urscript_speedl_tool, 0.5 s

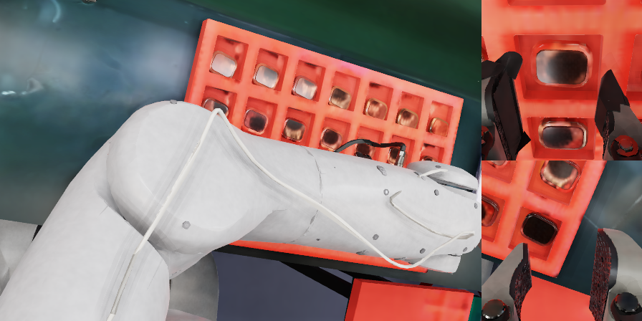R 641 556 -180, -4 94 34, 99 -1 14, 35. L 437 664 -107, 17 99 0, -25 4 -97, 40. Camera 709, 40 91 -9, 92 -40 0

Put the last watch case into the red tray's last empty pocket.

speedl(in_tool([0.000, 0.000, 0.000, 0.00, 0.00, 0.00]), a=5) # right
rq_move(182) # right
speedl(in_tool([0.057, -0.006, -0.127, 0.00, 0.31, 0.00]), a=5) # left
rq_move(172) # left
